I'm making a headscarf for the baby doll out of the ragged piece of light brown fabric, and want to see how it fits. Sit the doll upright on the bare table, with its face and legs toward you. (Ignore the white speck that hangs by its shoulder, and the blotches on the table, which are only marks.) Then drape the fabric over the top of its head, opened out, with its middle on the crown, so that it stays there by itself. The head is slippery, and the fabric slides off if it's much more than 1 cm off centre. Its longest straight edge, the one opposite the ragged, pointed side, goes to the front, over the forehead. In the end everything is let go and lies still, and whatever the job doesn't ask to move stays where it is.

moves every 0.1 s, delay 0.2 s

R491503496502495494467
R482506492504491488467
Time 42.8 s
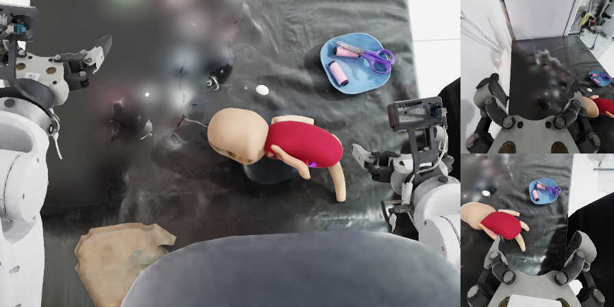C570 R559709332486561578599502516115e574699209 L441669358514527595599498485121e428693231

R476509489504489486479
R475508489505488486495
R476508489505488485500
R476509488504488485500
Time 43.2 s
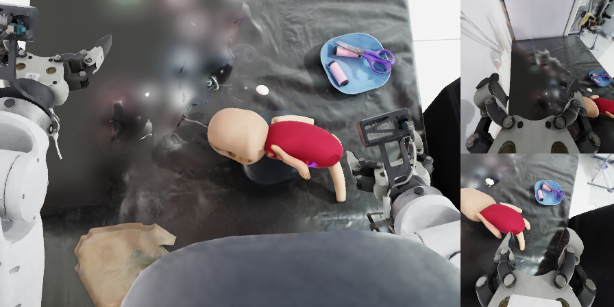C570 R551711329486558580594484528088e577698206 L441669358514527595599498485121e428693231

R476508489504488486500
R477508490504488486500
R478508491504489485500
R479509492505489485500
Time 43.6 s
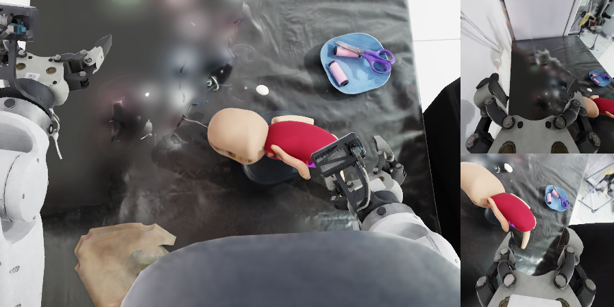C570 R541715325485556582581459542088e583696204 L441669358514527595599498485121e428693231

R479507494505488486500
R481507495504488486500
R482506498504489485500
R483506499504489485500
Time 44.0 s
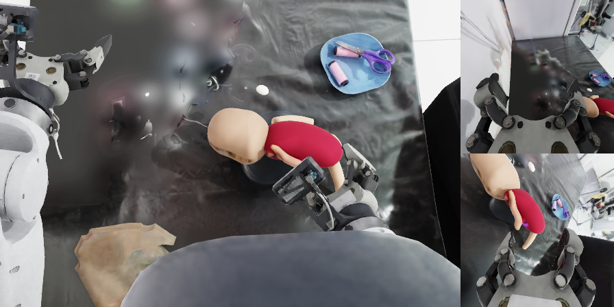C570 R533717323483553583562440551088e587695206 L441669358514527595599498485121e428693231

R483505500505489485500
R485505501505489485500
R485505502504489485500
R487504504504489485500
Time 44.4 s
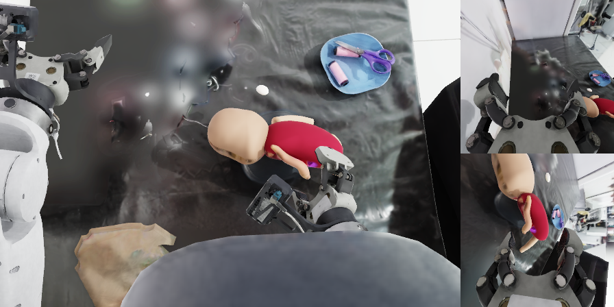C570 R528719323482552584542427554088e589695211 L441669358514527595599498485121e428693231

R487504505505489485500
R488504505505490485500
R489504504504491486500
R491502504504492488500
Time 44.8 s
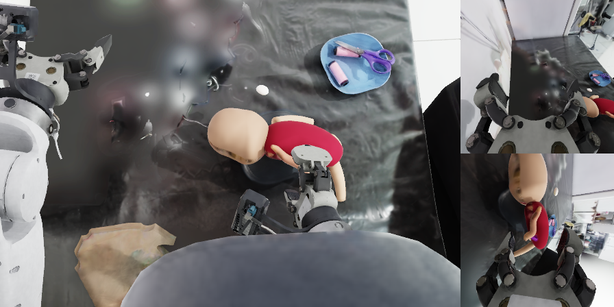C570 R522721324481551584516417554088e591695217 L441669358514527595599498485121e428693231

R493502504503493491500
R496502503501496495500
R497501503502497495500
R495501503502495493500
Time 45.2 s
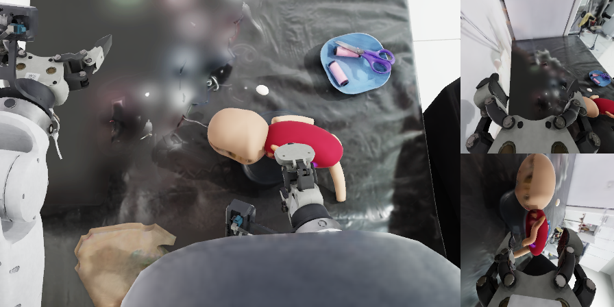C570 R519722326479550584500414552088e592694222 L441669358514527595599498485121e428693231

R493503502502494492500
R494501503503495492500
R497502501501497495500
hold
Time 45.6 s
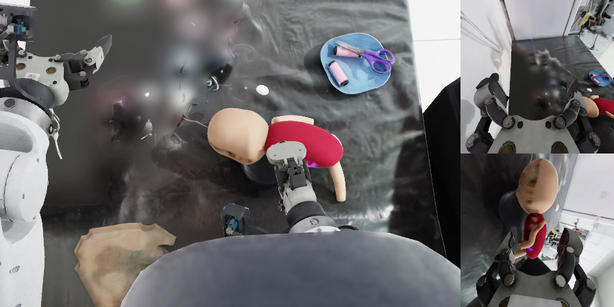C570 R517722327479550584487413548088e592694224 L441669358514527595599498485121e428693231

hold
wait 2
R500507511501507496500
R500513521502512493500
R495508514502508497500
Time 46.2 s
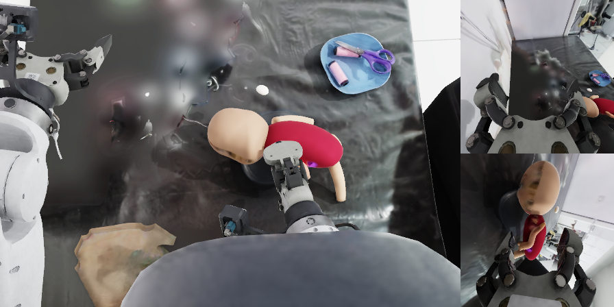C570 R518724329484550585485414548088e590694226 L441669358514527595599498485121e428693231

R495506513501504499500
R498508514500503498500
R499506515501503498500
R498503509
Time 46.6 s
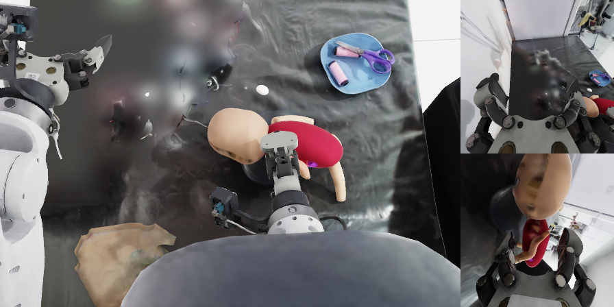C570 R517728335495549587485414548088e582697230 L441669358514527595599498485121e428693231

R498503507
R499503508
R499503508
R499502507
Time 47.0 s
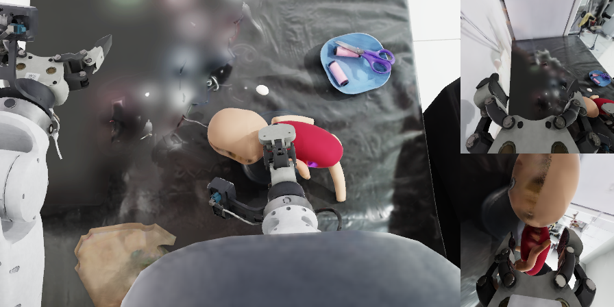C570 R517730338496549587485414548088e580697232 L441669358514527595599498485121e428693231

R499502507
R499502507
R500502506
R500500504
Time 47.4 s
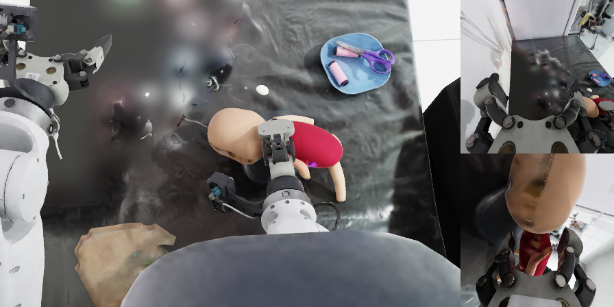C570 R517731341496549587485414548088e579697234 L441669358514527595599498485121e428693231

R500499502
hold
hold
hold
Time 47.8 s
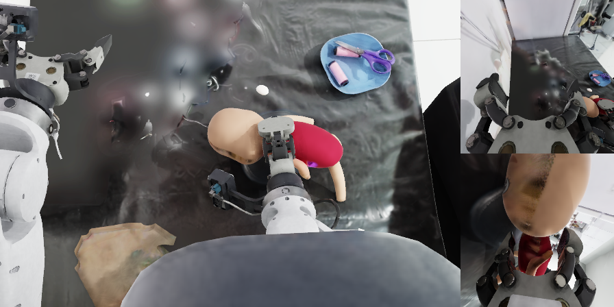C570 R517731342496549587485414548088e579697235 L441669358514527595599498485121e428693231

R499499500500501500460
R499500500500501500460
R500500500500500500460
R501501500500500500460
R501501500500500500460
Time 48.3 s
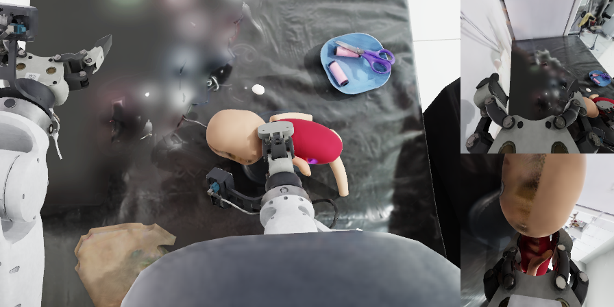C570 R517731342496549587486413548053e578697235 L441669358514527595599498485121e428693231

R500500500500500500460
R500500500500500500460
hold
hold
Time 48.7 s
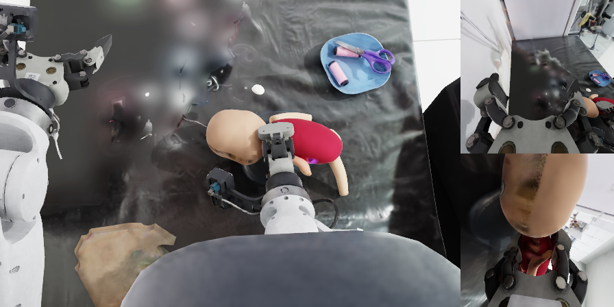C570 R517731342496549587486413548053e578697235 L441669358514527595599498485121e428693231

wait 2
R493489499496497506490
R485477499492495513490
R485472503492494515490
R488476505493493514490
R492481506492493514490
R493484506492493514490
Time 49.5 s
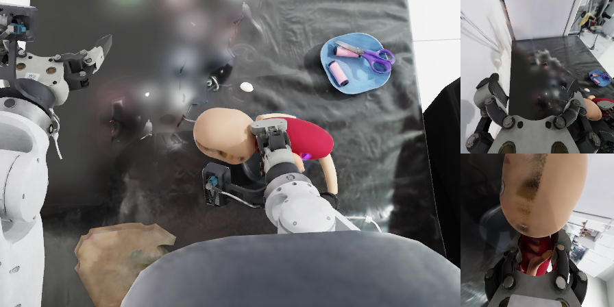C570 R510724341475559577498420561053e580696236 L441669358514527595599498485121e428693231

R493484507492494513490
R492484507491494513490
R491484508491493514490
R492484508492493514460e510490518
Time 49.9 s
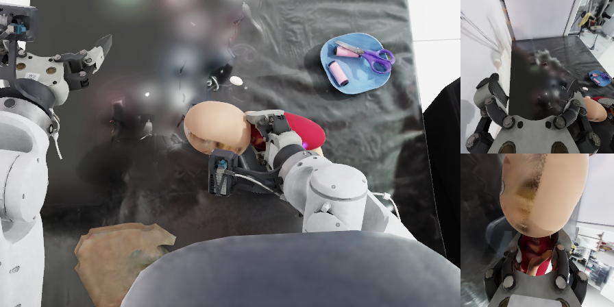C570 R506720342457562566505429570055e582694239 L441669358514527595599498485121e428693231

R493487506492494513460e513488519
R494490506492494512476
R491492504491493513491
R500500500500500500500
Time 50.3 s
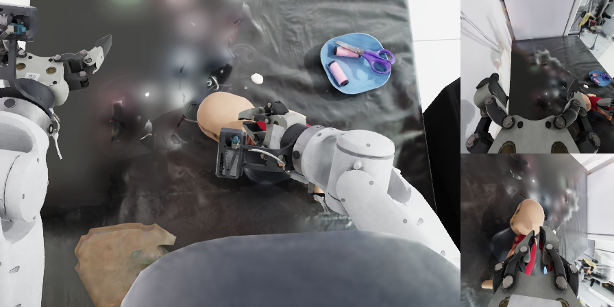C570 R501715343436558550511443581000e584692245 L441669358514527595599498485121e428693231

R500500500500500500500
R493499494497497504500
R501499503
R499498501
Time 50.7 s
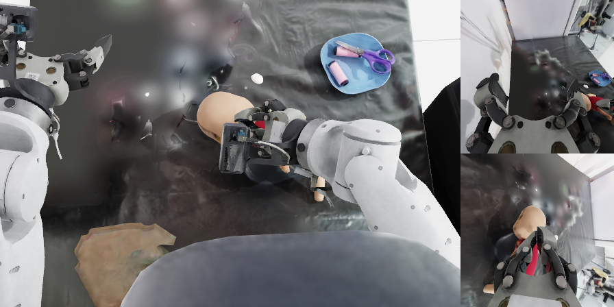C570 R501715343434558548511444582000e584691246 L441669358514527595599498485121e428693231

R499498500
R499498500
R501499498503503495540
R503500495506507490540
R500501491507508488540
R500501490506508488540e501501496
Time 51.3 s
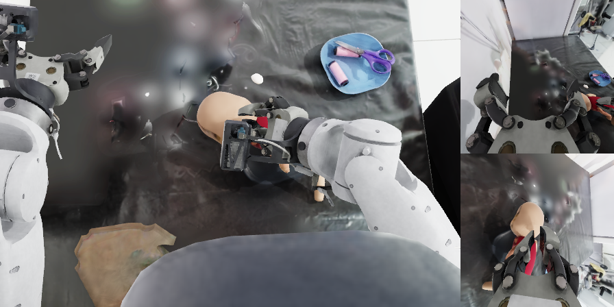C570 R503715343442561555512440579030e583691246 L441669358514527595599498485121e428693231

R500501490506508488540e501500499
R503502491507508487531
R502504491507508487515
R500507490506508488505
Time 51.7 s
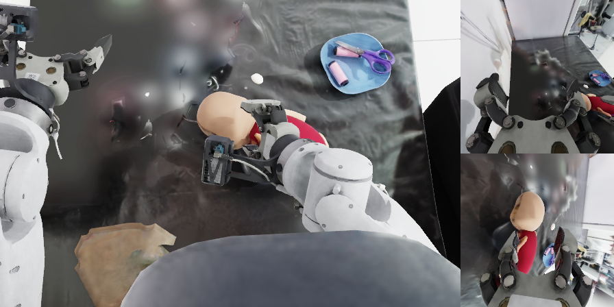C570 R505716341463564568510430571083e582693243 L441669358514527595599498485121e428693231

R500508490506508488500
R500509490506508488500
R500511491505507489500
R500510492504506491500
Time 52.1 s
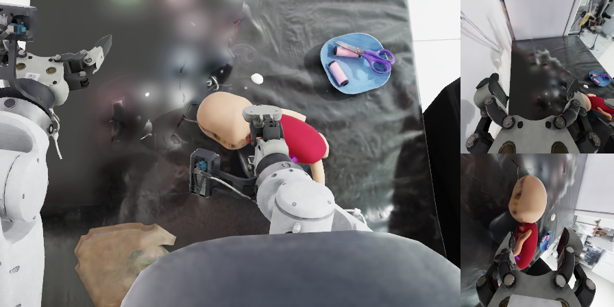C570 R507718338485562577505422563088e577695242 L441669358514527595599498485121e428693231

R500509494504505492500
R498506496502502496500
R499505496501502496500
R502505497503504494500
